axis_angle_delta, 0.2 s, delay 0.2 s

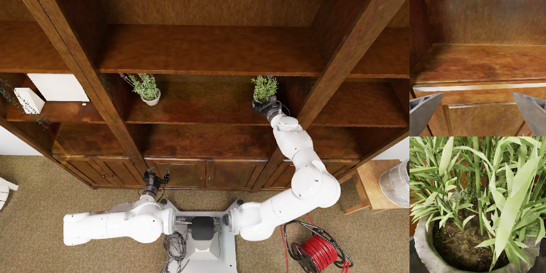R 607 -314 425, 90 15 -42, 16 -99 -1, 75. L 361 255 70, 92 -15 -36, -14 -99 6, 86. Camera -148 -3 1350, 50 -1 -86, 0 -100 1

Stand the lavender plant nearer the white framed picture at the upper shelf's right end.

right position: 0.0 -0.1 -0.8; rotation: -0.90 -0.28 -0.35 0.2; gripper: 3.4
left gripper: 8.6
